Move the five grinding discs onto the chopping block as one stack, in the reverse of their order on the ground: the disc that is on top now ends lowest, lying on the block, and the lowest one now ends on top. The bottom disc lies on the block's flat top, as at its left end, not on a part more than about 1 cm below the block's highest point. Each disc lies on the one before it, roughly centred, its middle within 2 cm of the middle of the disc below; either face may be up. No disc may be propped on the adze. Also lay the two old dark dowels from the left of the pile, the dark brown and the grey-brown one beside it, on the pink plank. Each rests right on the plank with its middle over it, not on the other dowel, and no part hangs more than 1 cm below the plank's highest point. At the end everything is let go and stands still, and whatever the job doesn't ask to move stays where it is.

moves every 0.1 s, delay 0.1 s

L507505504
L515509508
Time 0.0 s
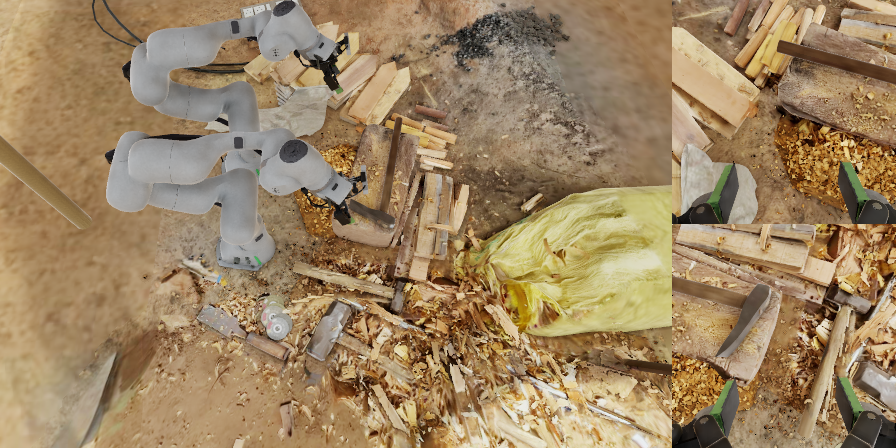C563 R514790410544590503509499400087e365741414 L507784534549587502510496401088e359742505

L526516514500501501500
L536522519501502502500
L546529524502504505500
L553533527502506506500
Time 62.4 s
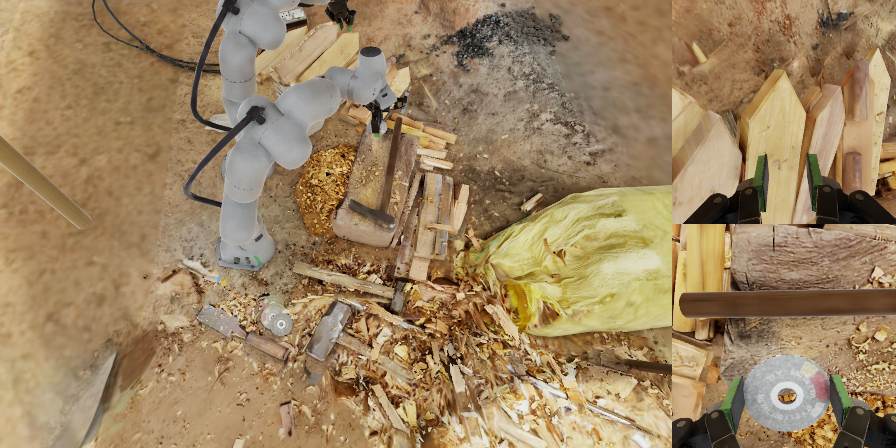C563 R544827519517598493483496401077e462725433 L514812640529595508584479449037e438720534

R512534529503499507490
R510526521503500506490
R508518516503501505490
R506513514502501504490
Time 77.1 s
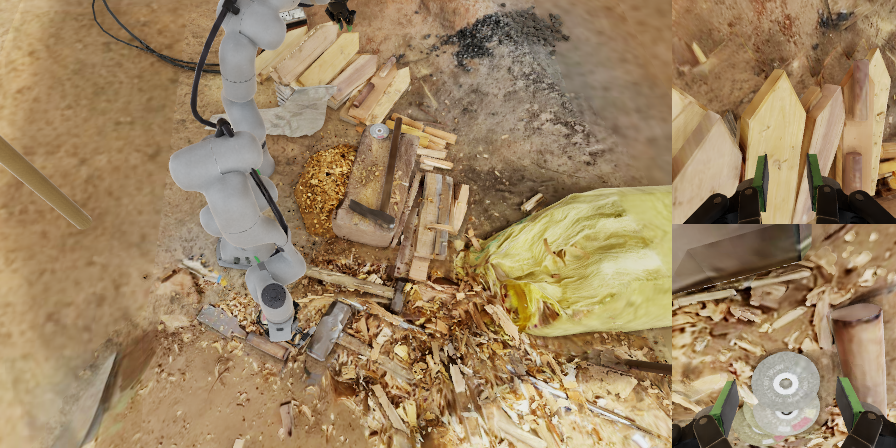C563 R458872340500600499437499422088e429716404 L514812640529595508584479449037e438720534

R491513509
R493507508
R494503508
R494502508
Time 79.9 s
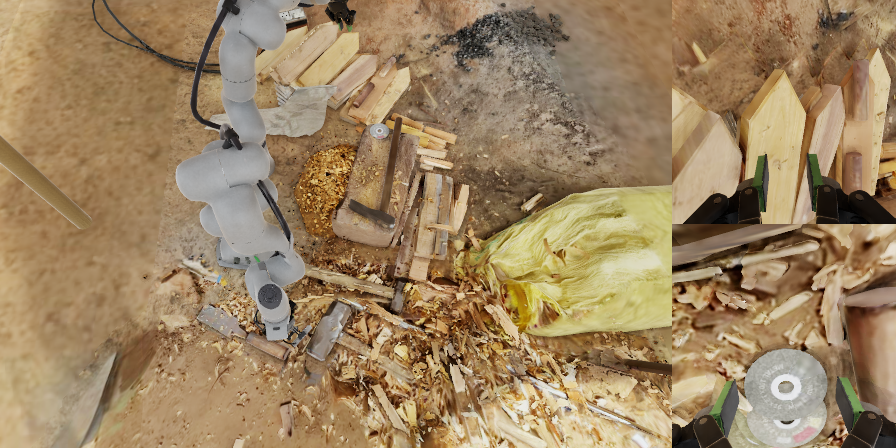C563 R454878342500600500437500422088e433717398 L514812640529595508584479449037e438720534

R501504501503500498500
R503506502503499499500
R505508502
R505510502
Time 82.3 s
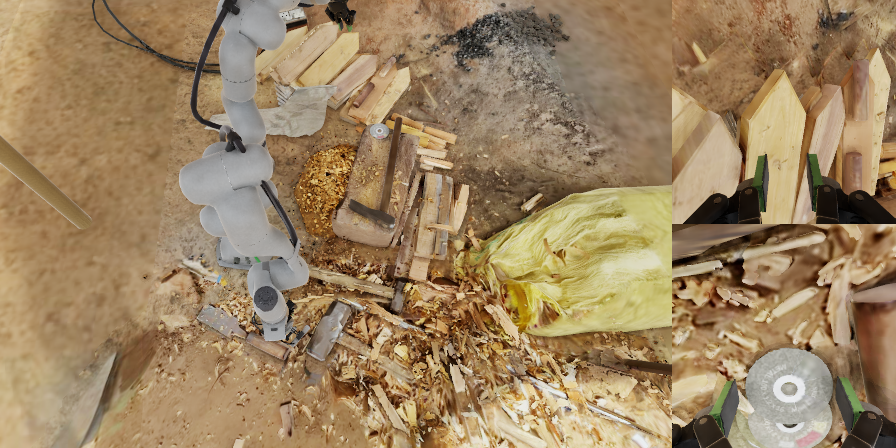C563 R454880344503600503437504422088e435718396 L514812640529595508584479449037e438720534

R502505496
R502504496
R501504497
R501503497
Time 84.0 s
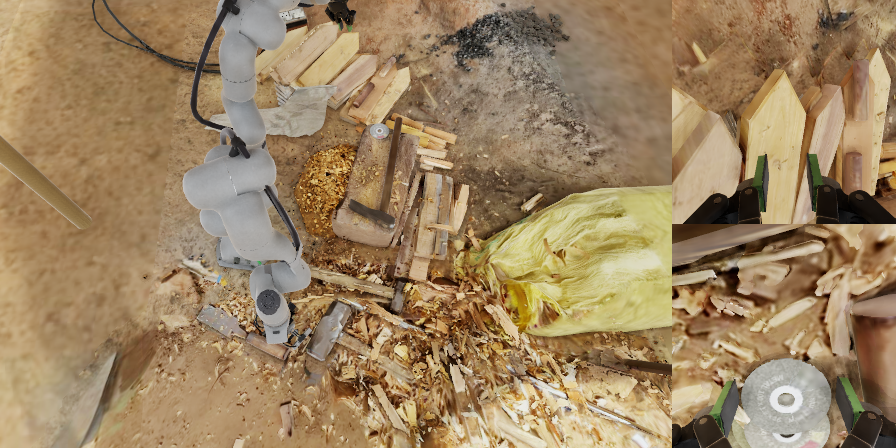C563 R455882342502600503437504422088e437719394 L514812640529595508584479449037e438720534

R500499501500501499483
R500499501500500500484
R500500503501499500492
R500500503501499500492
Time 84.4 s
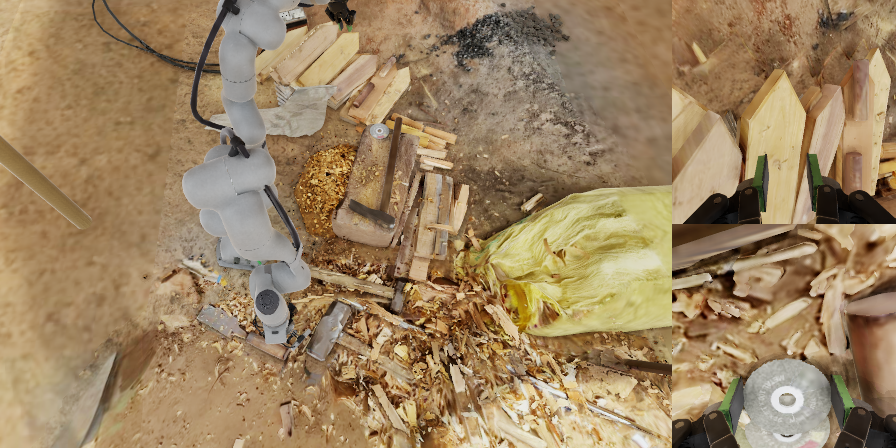C563 R455881342503600503436504423079e437719394 L514812640529595508584479449037e438720534

R500500503501499500492
R499500503
R499500503
R499500503
R499500503
R499498503
R499495503
R499488503
R499480503
R500470502
R500461502
R500458502
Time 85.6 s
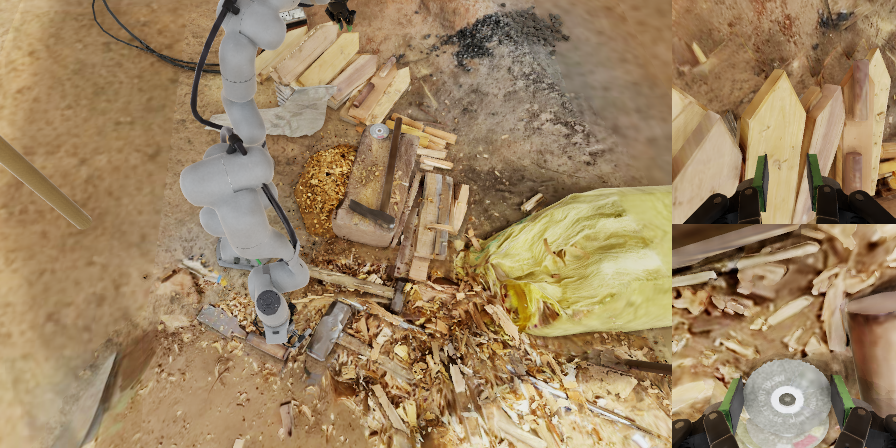C563 R455879342502600504437504423079e435718396 L514812640529595508584479449037e438720534

R499458502
R498468504
R497478506
R496488507
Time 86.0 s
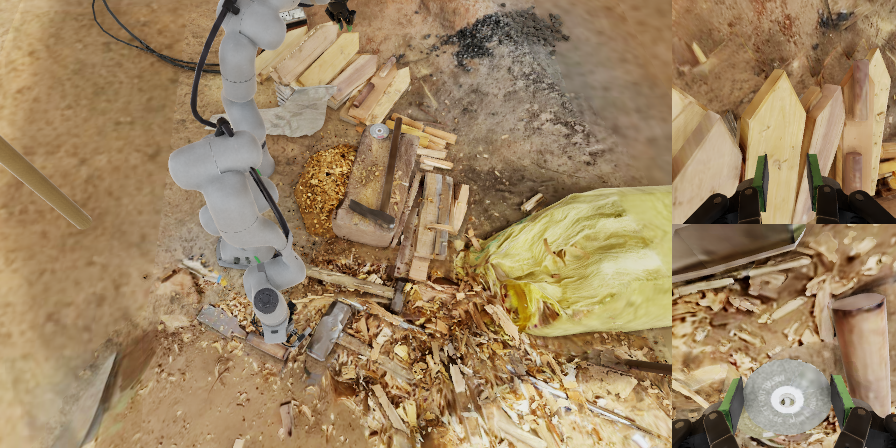C563 R456870340503600504437505423079e428715405 L514812640529595508584479449037e438720534

R495493509
R495495509
R495495508
R495495507
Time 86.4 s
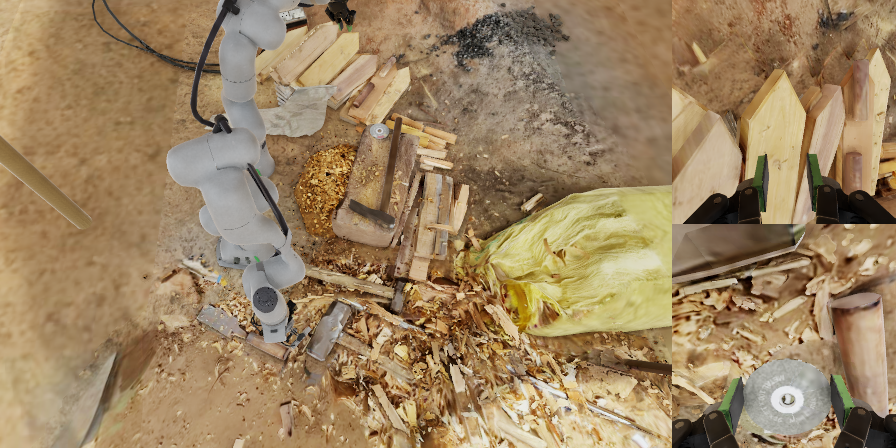C563 R456869341504600504437505423079e427715407 L514812640529595508584479449037e438720534

R496494507
R496494507
R496494507
R496494507
R496494507
R496494506
R497495505
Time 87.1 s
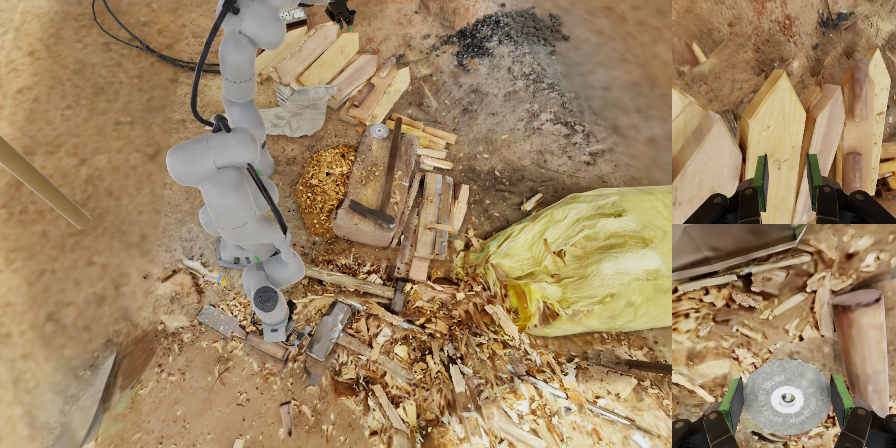C563 R455869341502600504436505423079e427715408 L514812640529595508584479449037e438720534

R499496503
R500497502
hold
hold
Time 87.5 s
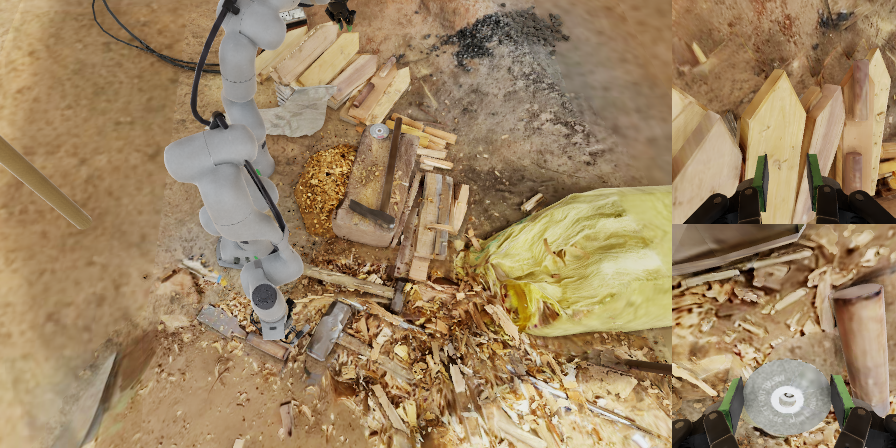C563 R455868342503600504436505423079e425715410 L514812640529595508584479449037e438720534

hold
hold
R504491496
R508482492
R515470487499498500490
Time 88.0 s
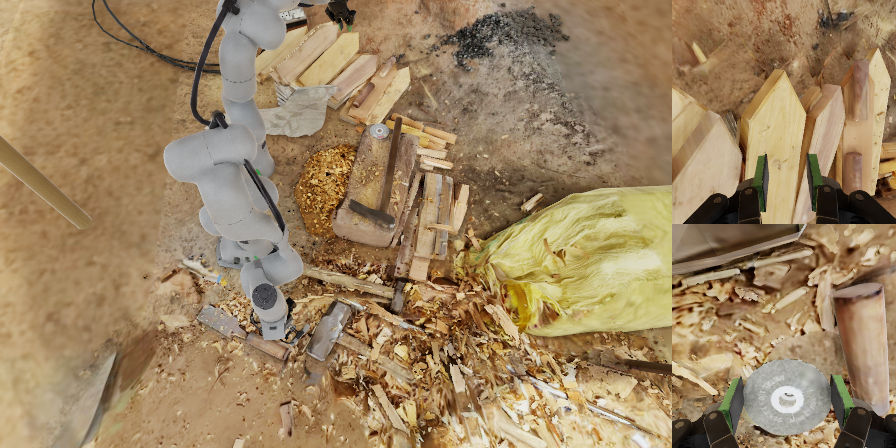C563 R455867342503600504436505423079e424715411 L514812640529595508584479449037e438720534

R522460483
R535452485499496499490
R544447490499496499490
R558448505499495499490
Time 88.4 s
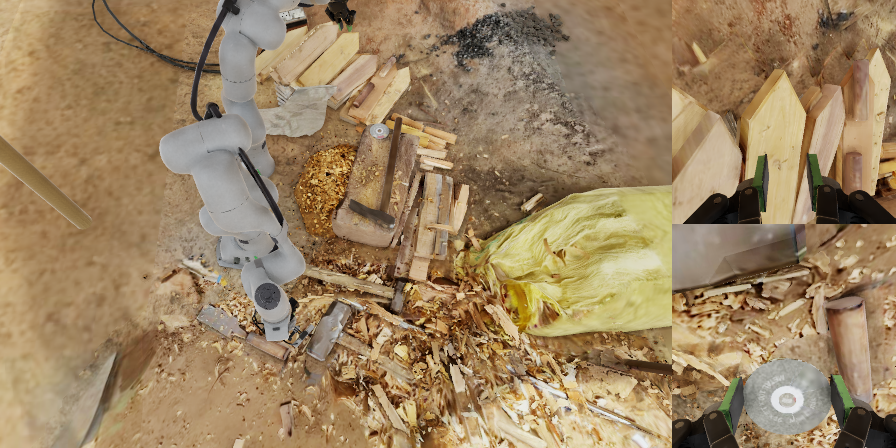C563 R460856339503600503438504422079e421714418 L514812640529595508584479449037e438720534

R568451518499494499490
R576458534499494499490
R580465545500494498490
R582469551501494497490
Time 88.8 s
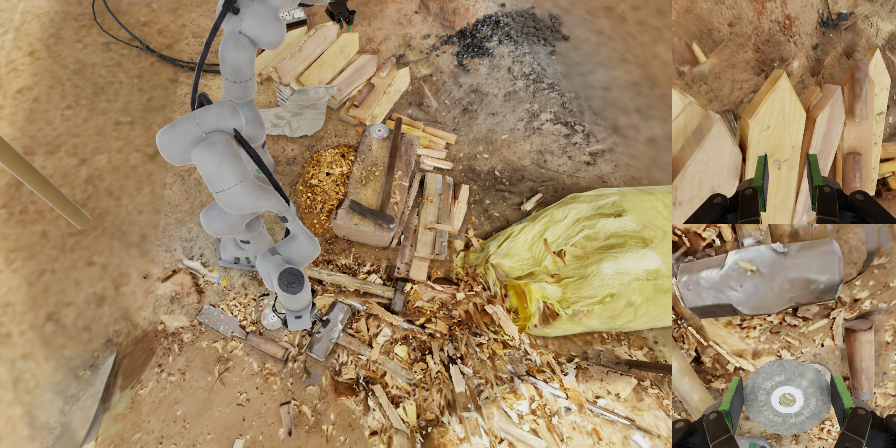C563 R476842344501600501442501418079e416715426 L514812640529595508584479449037e438720534

R581471554502494497490
R581472556502494497490
R580473558502494497490
R578474563503494497490
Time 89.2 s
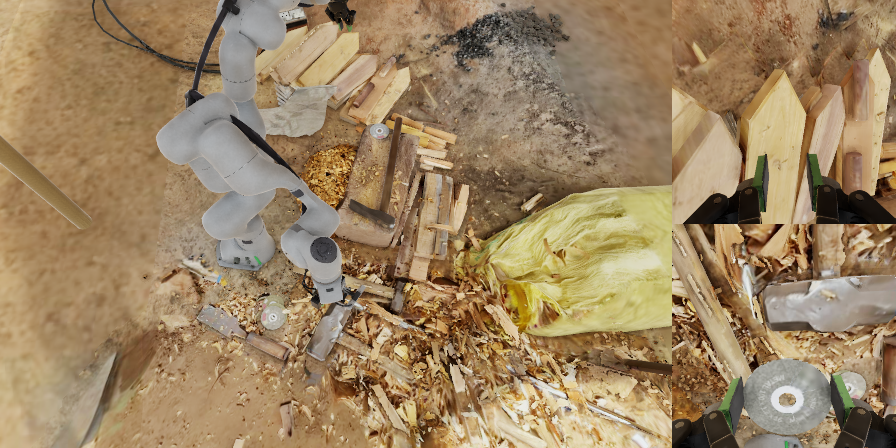C563 R497833359502600499447500415079e414716430 L514812640529595508584479449037e438720534

R576476567503494497490
R571479574504493498490
R568482579504493498490
R563486585505493499490
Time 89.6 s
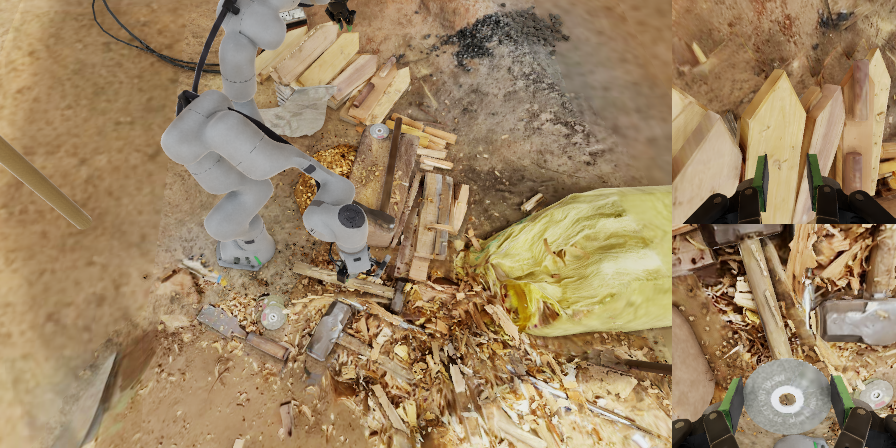C563 R516826377504600496452499412079e414716431 L514812640529595508584479449037e438720534

R559490589505493499490
R553494594506493499490
R549498597506493499490
R542501601507493500490
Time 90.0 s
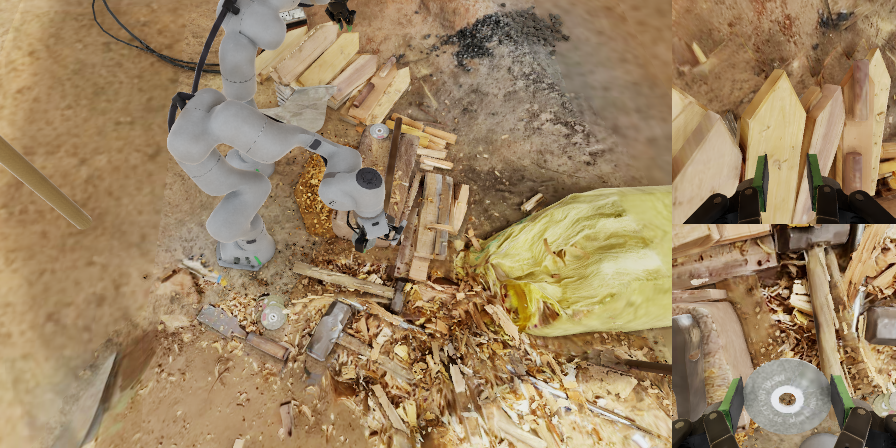C563 R528820401506600494458497409079e415716432 L514812640529595508584479449037e438720534

R537503604507493500490
R531505606507493501490
R527506608507493501490
R524507610507493501490
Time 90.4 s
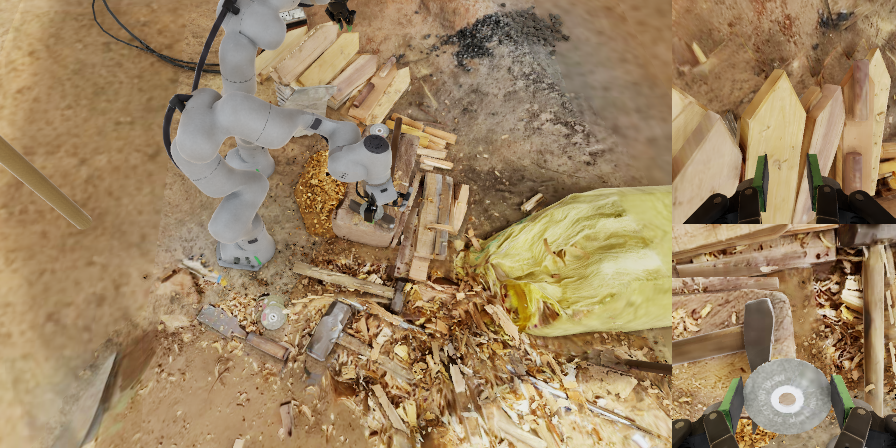C563 R535820426508599493463496407079e417716433 L514812640529595508584479449037e438720534

R523507612508493501490
R522507612508493501490
R523508612507492501490
R523508612507492502490
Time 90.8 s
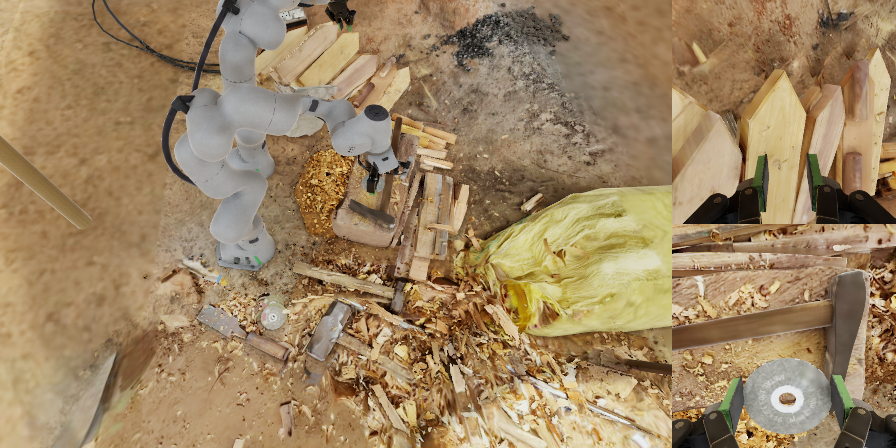C563 R537820454509599493468496405079e421716433 L514812640529595508584479449037e438720534

R524509614507492502490
R523509616508492502490
R522509618509492503490
R520510619509492504490
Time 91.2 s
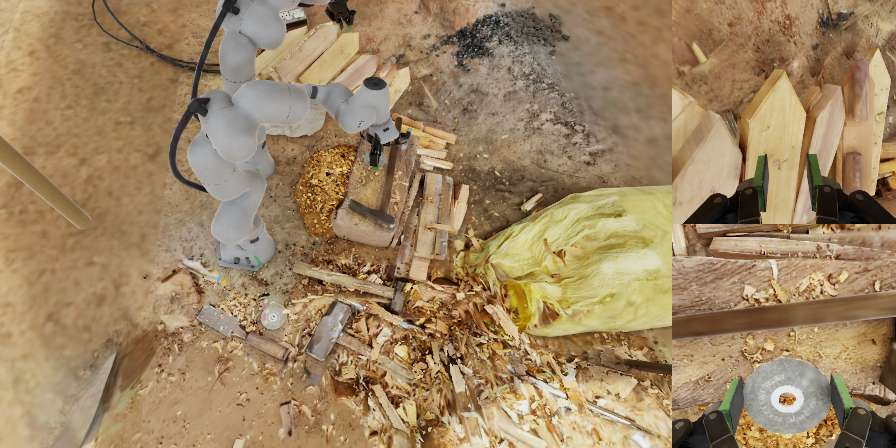C563 R541821480513599491474494404079e434716432 L514812640529595508584479449037e438720534

R517510619509493506490
R515520611509493507490
R515529603508494508490
R514543584507495508490
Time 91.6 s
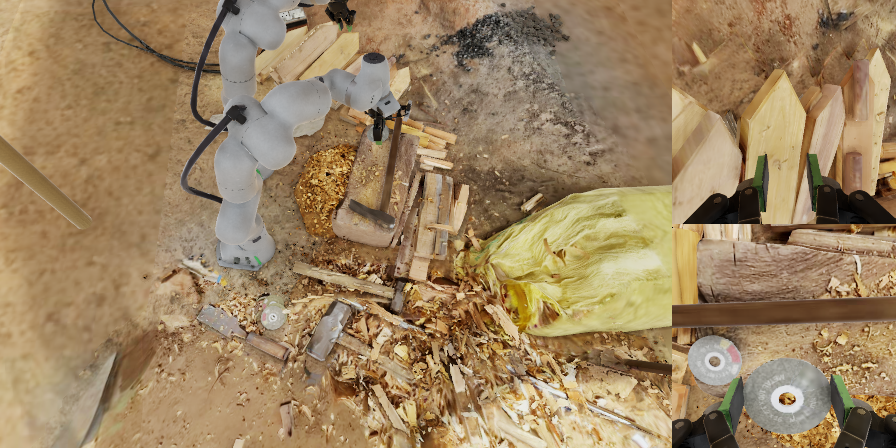C563 R545821508516599493481496402079e454721430 L514812640529595508584479449037e438720534

R513553568506496508490
R510556552506497507490
R508554541505498506490
R505542534505499505490
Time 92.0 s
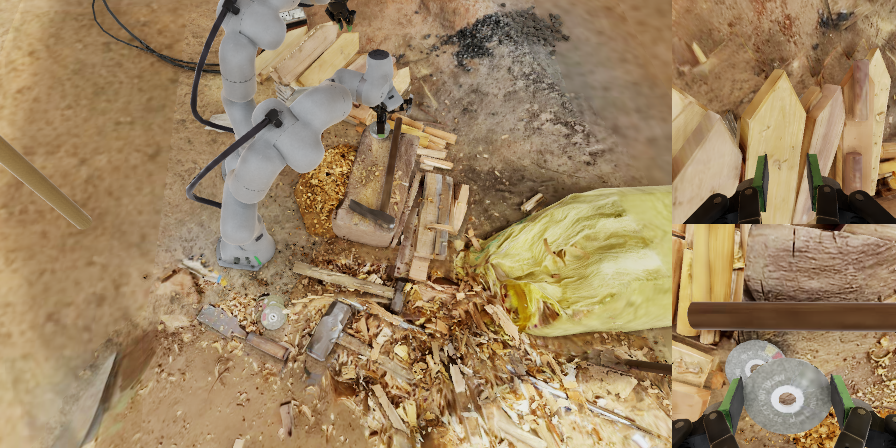C563 R548833522513599494485496401079e470730434 L514812640529595508584479449037e438720534

R503531531506499505490
R501522528506500504490
R500518527506499504490
R499517525506499503490
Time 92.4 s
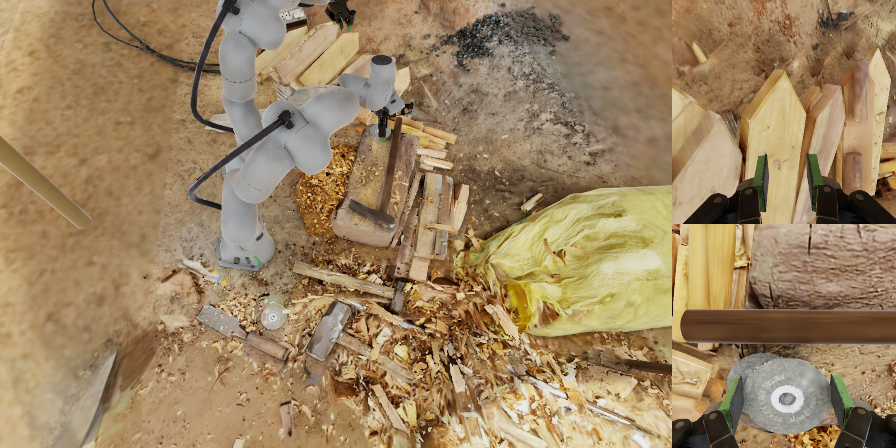C563 R550839524512599494485496401079e475734436 L514812640529595508584479449037e438720534

R498518525506499503490
R498518525505499504490
R497519525505499504490
R497518525505499504490
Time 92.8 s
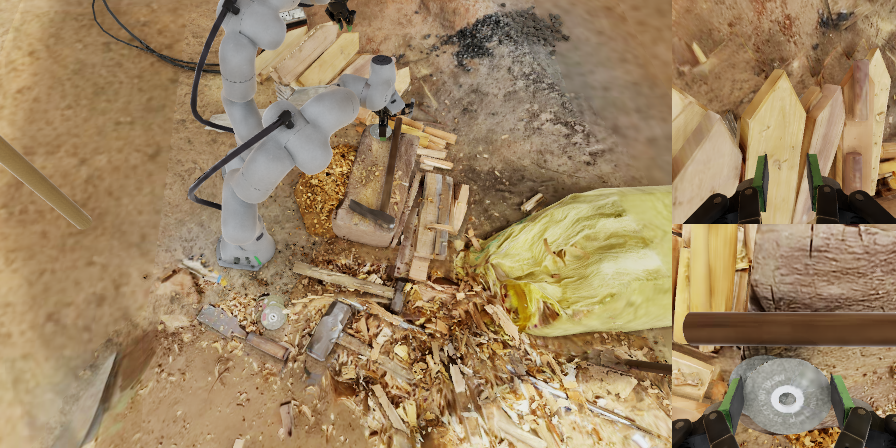C563 R550839524513599494485496401079e475734436 L514812640529595508584479449037e438720534

R497518525505499504490
R497517524506499504490
R498517524506499504490
R498516524506499504490
R497516524505499504490
R497516524505499504490
R497516524505499504490
R497517524505499504490
R497517524505499504490
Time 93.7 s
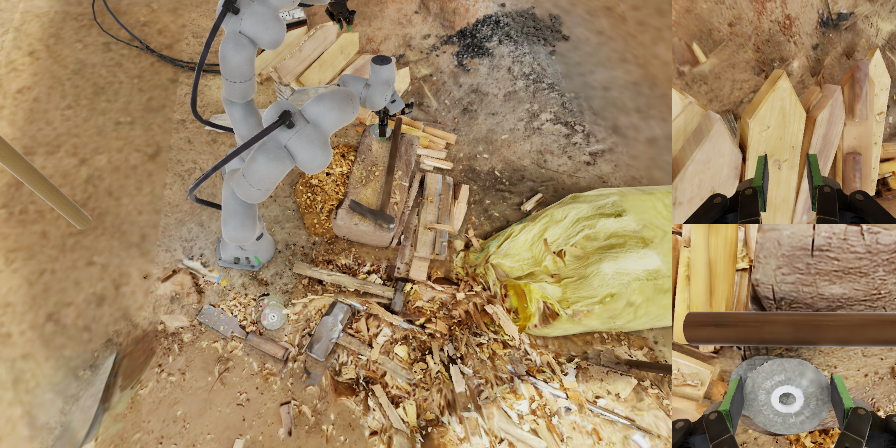C563 R550839525513599495485497401079e476734436 L514812640529595508584479449037e438720534

R497517521505500504490
R498516518505500504490
R498515516504500504490
R498514515504500504490
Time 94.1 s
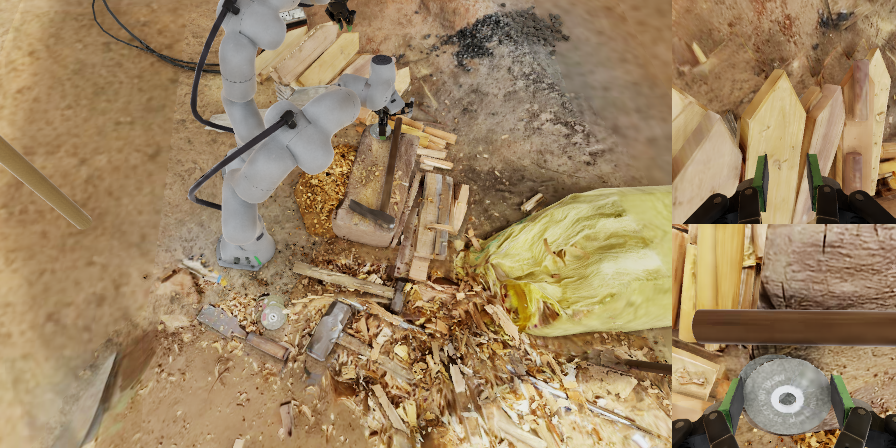C563 R550840526512599496485498401079e476735437 L514812640529595508584479449037e438720534

R497514515504500504490
R496514515504499504490
R496514515504499504490
R496514515504499504490
R496514515504499504490
R496514515504499504490
R496513513503499504490
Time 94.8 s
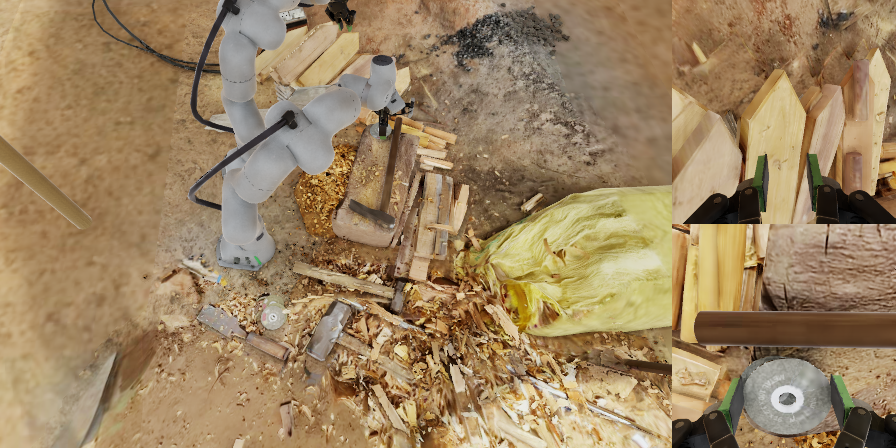C563 R550841527512599497485499401079e477736437 L514812640529595508584479449037e438720534

R497509510502500503490
R498504507
R499500504
R499498502
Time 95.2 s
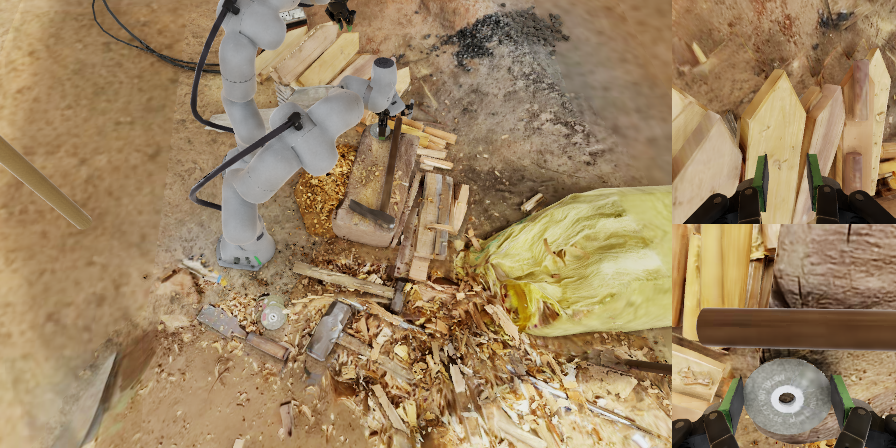C563 R550844530510600499485500401079e479738438 L514812640529595508584479449037e438720534

R498497501
R498498500
R498498500
R498498500
R498498500
R497499500
R497499500
R497499499
R498499499
R498499499
R498501499
R497503498501500501490
R497503498
R497504498
R497503498501500501514
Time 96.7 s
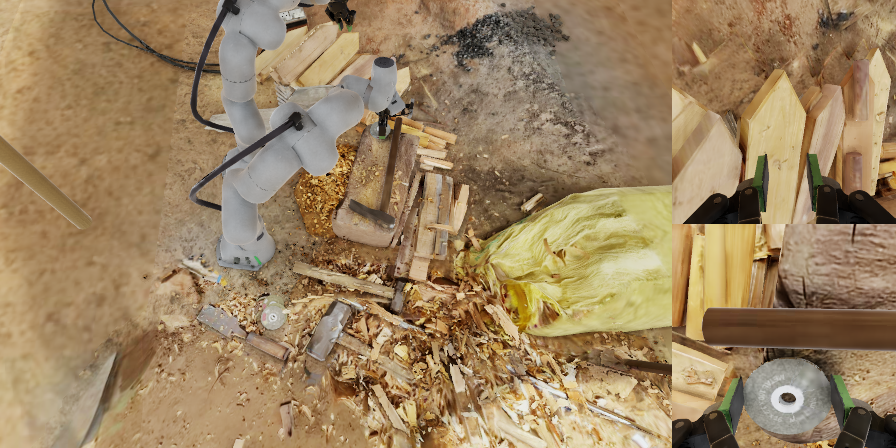C563 R550844531510600499485501401079e480738438 L514812640529595508584479449037e438720534

R497503498500500501509
R497502498500500501509
R498502498
R498502498
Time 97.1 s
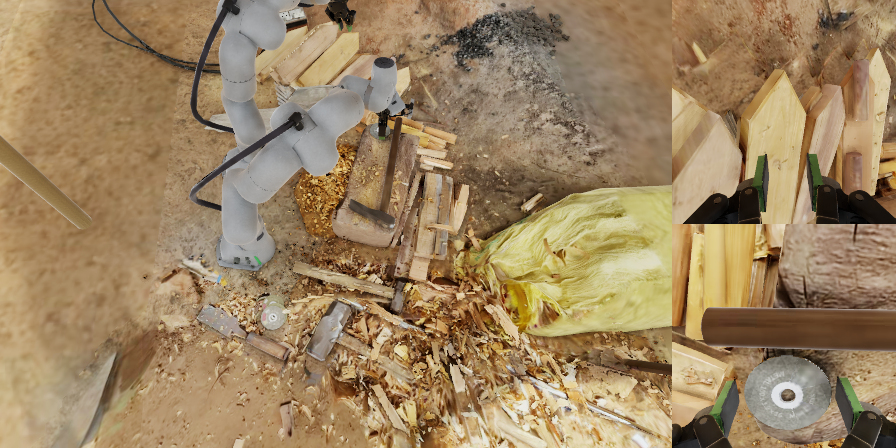C563 R550844531509600499485501401088e480738438 L514812640529595508584479449037e438720534

R498502498
R498502498
R498502498
R498501498
R497501498
R497501498
R496492497
R495483494
R494469491501502501500
R493455486500503501500
R491443473500507500500
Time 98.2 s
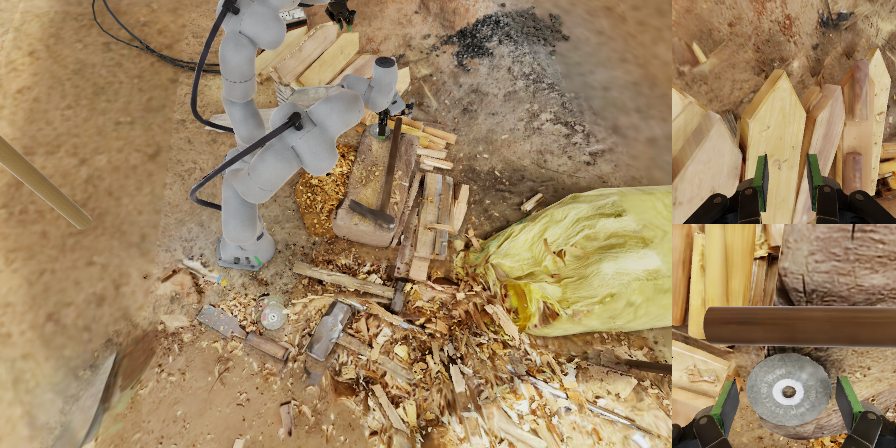C563 R550842531508600501484502401088e479737437 L514812640529595508584479449037e438720534

R488438461499510500500
R486447439498514500500
R482460419498516500500
R481478401497518500500
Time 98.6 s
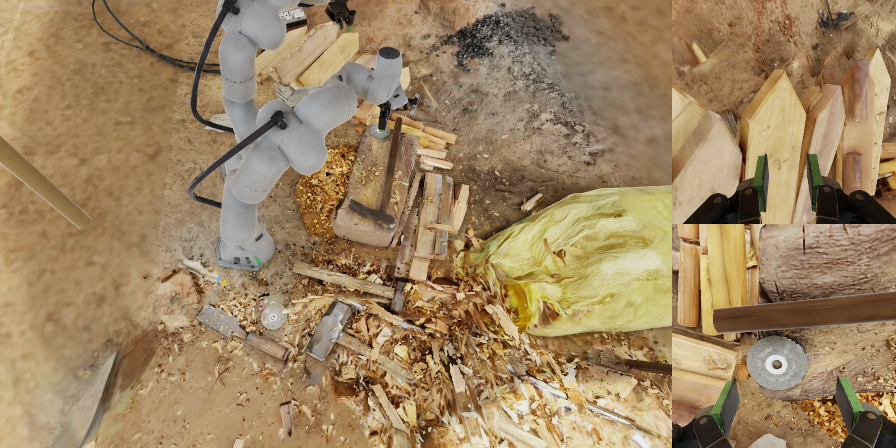C563 R550826524507600503472505404088e470730433 L514812640529595508584479449037e438720534

R481490391497520499500
R482497388497521498500
R482499389497521497500
R482498390497521497500
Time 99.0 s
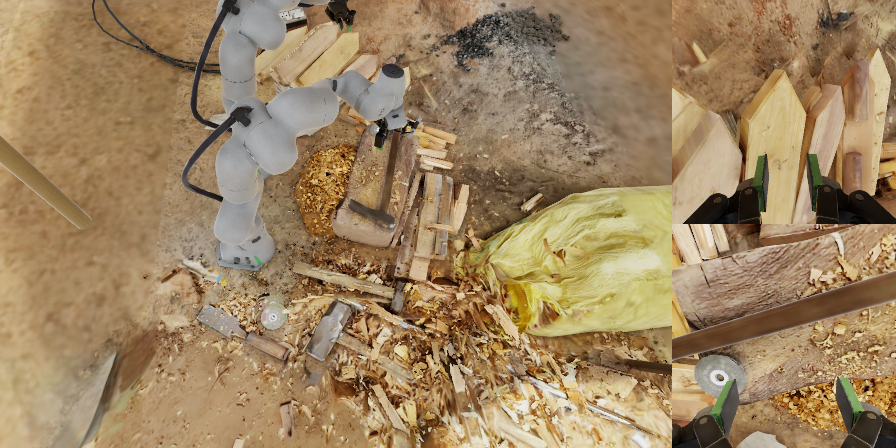C563 R547822496503600502453504412088e452720428 L514812640529595508584479449037e438720534

R483497391497522497500
R484495393498522497500
R484495395498522497500
R485495397499521497500
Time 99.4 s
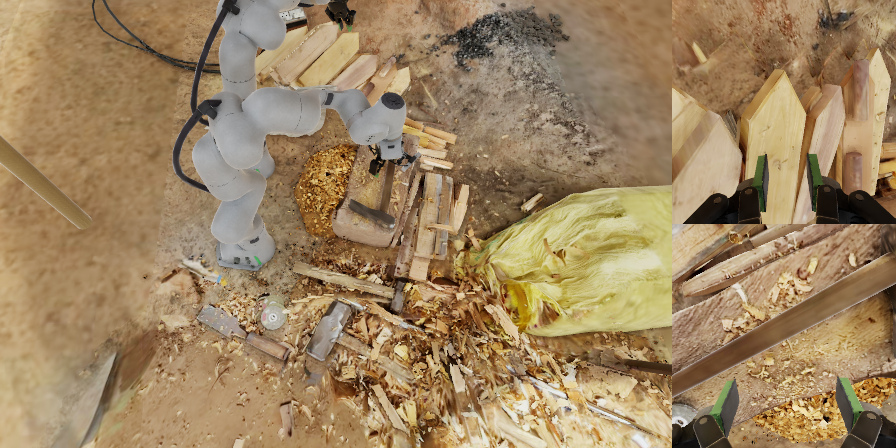C563 R544822466503600501434502425088e436716428 L514812640529595508584479449037e438720534

R484496399499521497500
R483497401500521497500
R481497403500521498500
R476499405500521498500
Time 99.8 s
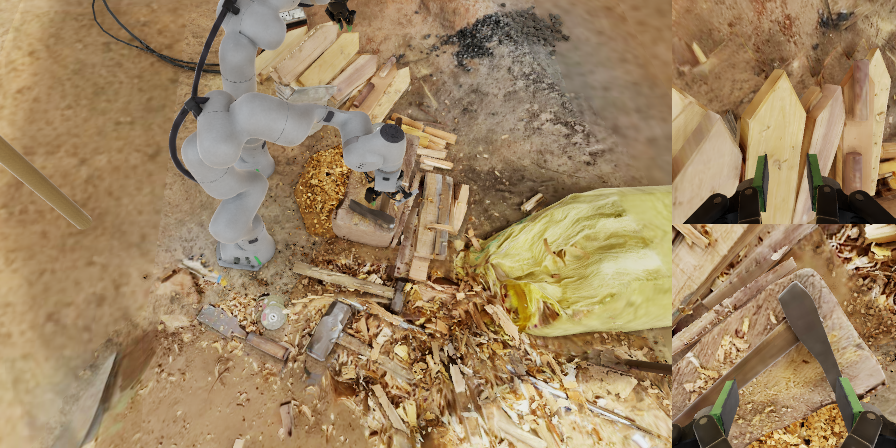C563 R542821436503600500419502441088e427715429 L514812640529595508584479449037e438720534

R472500407500521498500
R465502410500521498500
R459504413500521498500
R451506417500521498500
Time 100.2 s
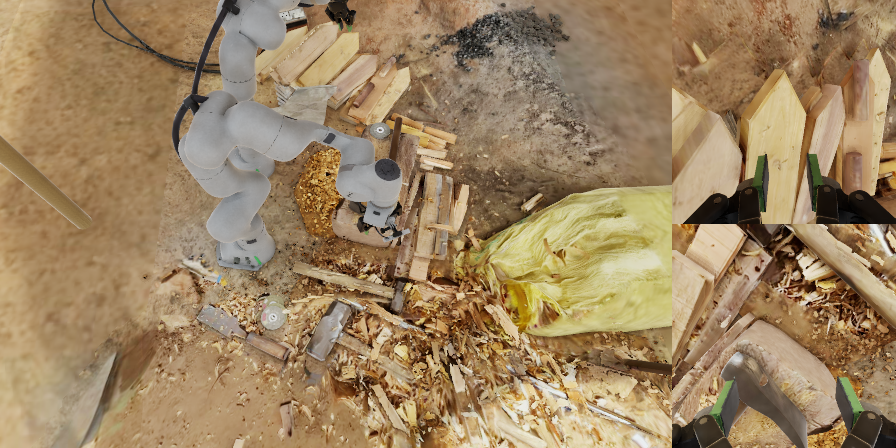C563 R536822407502600500408502461088e424715428 L514812640529595508584479449037e438720534

R445509420500521498500
R438511425500521499500
R433513430499521499500
R427515436499521499500
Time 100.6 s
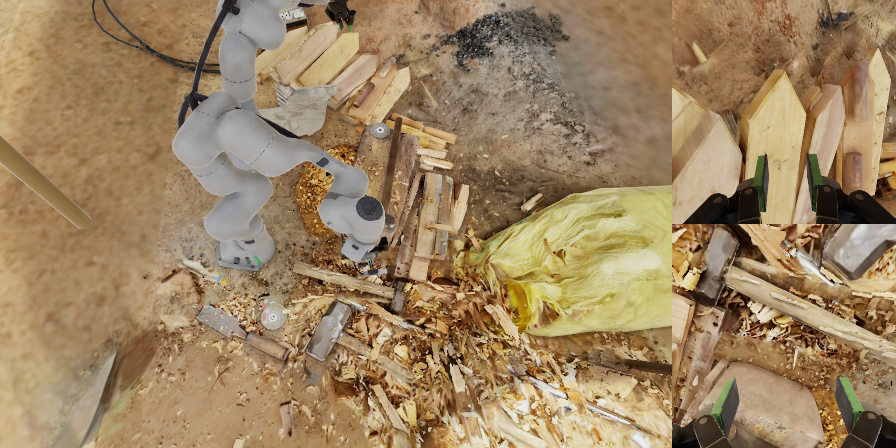C563 R522826382502600503401502483088e420715429 L514812640529595508584479449037e438720534

R423517440498520499500
R417519445497520500500
R414520449497520500500
R413520453497520500500
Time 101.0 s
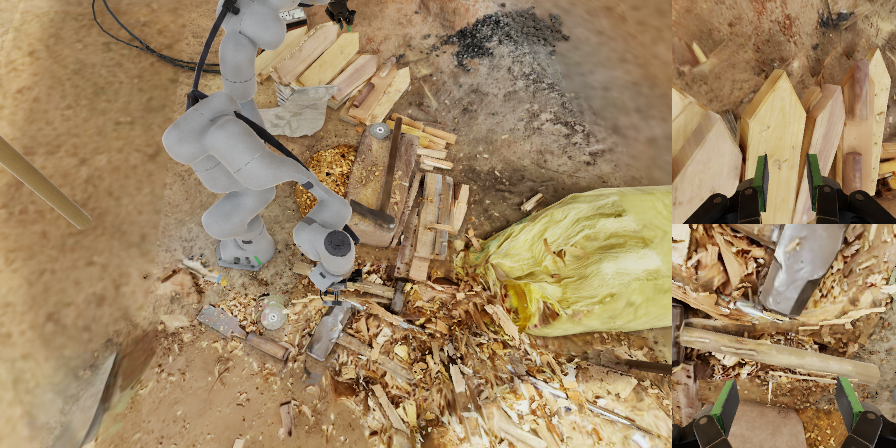C563 R501832364502600504400502507088e417716431 L514812640529595508584479449037e438720534

R413521455497519500500
R413522457497519500500
R414523458498519501500
R417532465498520501500
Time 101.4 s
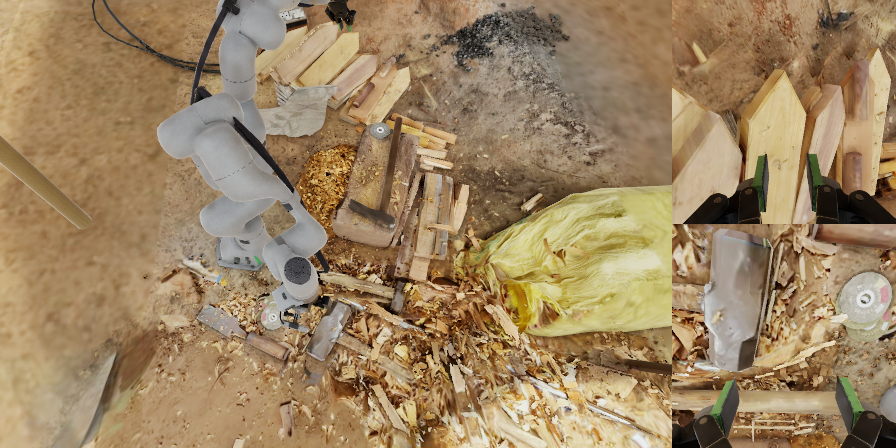C563 R476840349503600504404501529088e416716432 L514812640529595508584479449037e438720534

R421541471499520501500
R433556485500518502500
R444566496501517502500
R459568507501511503500
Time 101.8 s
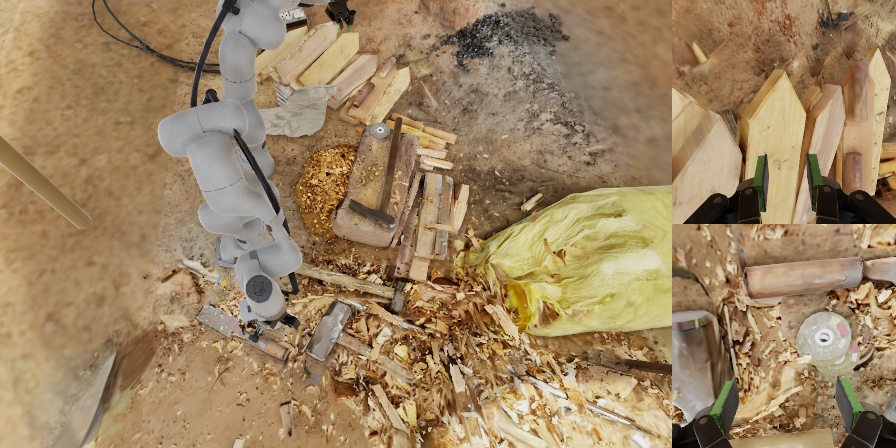C563 R454850340504600502413503549088e418715427 L514812640529595508584479449037e438720534

R469565513501507503500
R478556515501504502500
R482547515
R487533511
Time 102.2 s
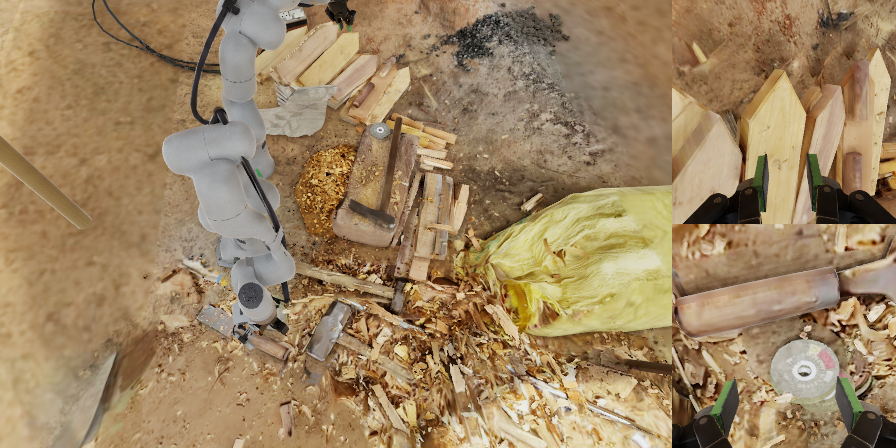C563 R446869343502600503418500557088e424715412 L514812640529595508584479449037e438720534

R491522509
R495513507
R498507506
R499504505
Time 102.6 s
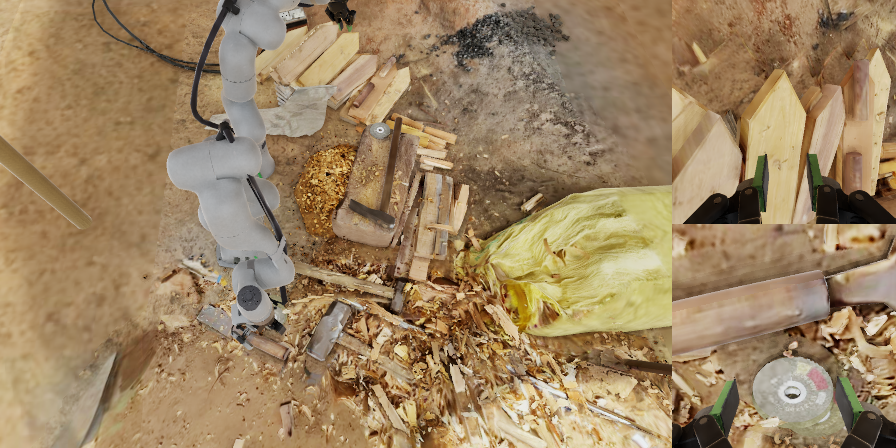C563 R443876344501600504418499558088e428716403 L514812640529595508584479449037e438720534

R499503505
R498502505
R498503505
R498502505
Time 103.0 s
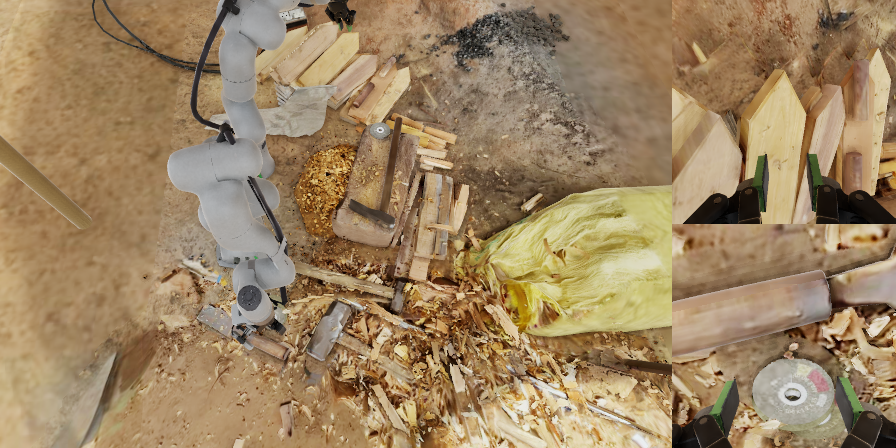C563 R443877344502600504418499558088e428716402 L514812640529595508584479449037e438720534

R499502505
R499502505
R499502505
R498502505
R498501505
R498501505
R498501505
R499501505
R499501505
R499501505
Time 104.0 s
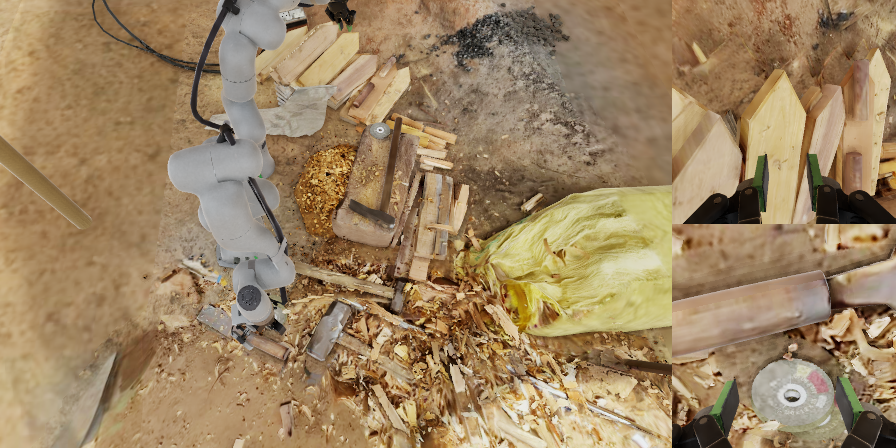C563 R443877344502600503418500557088e429716401 L514812640529595508584479449037e438720534

R499501505
R499501504
R499500504
R500500503
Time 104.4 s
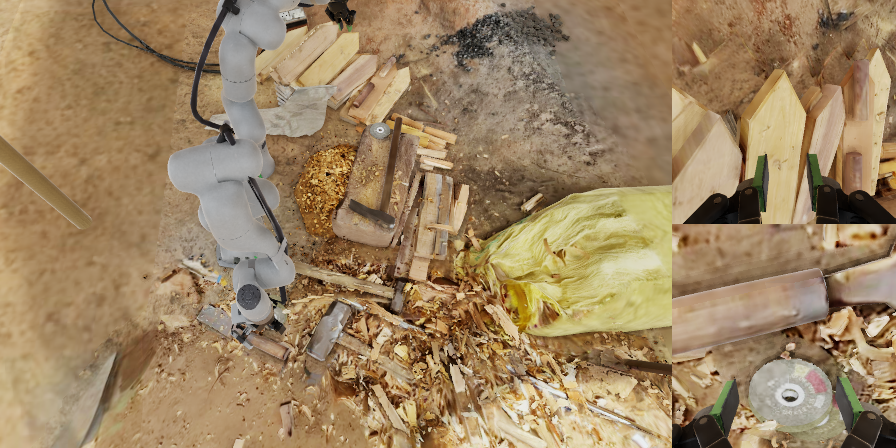C563 R442877345502600503418500557088e429716401 L514812640529595508584479449037e438720534

hold
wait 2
R499501500499499502500
R498504500499499504500
R498506500499500505500
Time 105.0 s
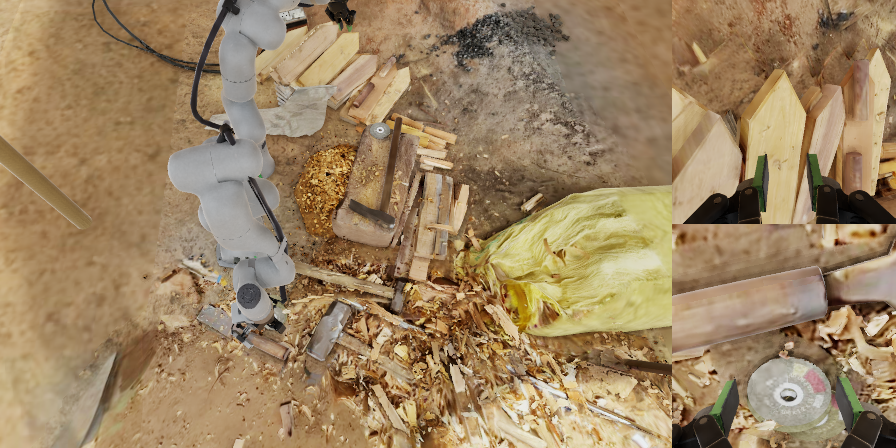C563 R442878346502600503418500557088e429716401 L514812640529595508584479449037e438720534

R497508501500501505500
R496509500500501504500
R497509499
R497508498
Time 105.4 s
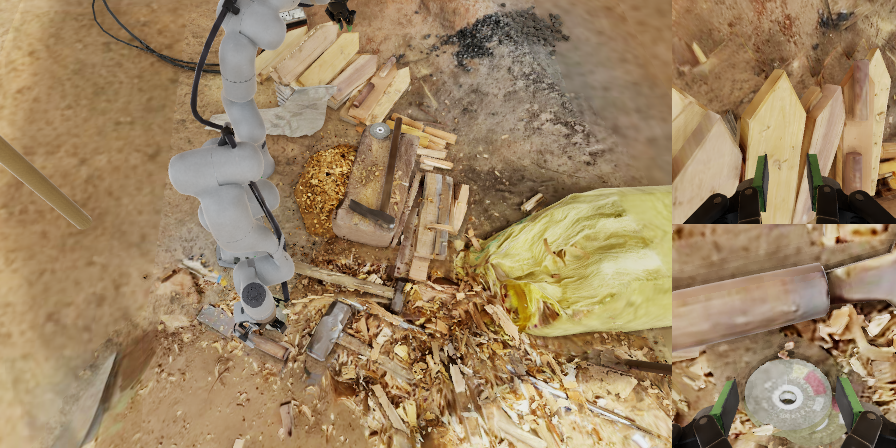C563 R442879346498600502417497556088e429717399 L514812640529595508584479449037e438720534

R498507498
R498505498
R499504497
R499502497
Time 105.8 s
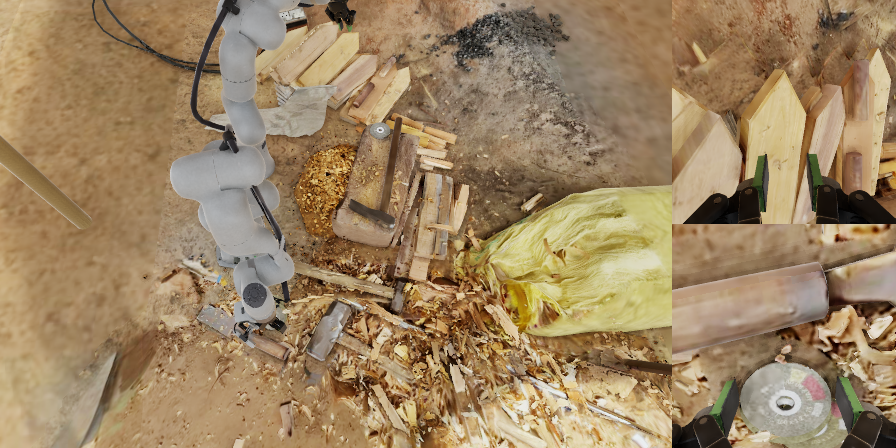C563 R442881347498600502417497556088e430717397 L514812640529595508584479449037e438720534

R499501496
R499501496
R499501496
R499501496
R499501496
R499501496
R499501496
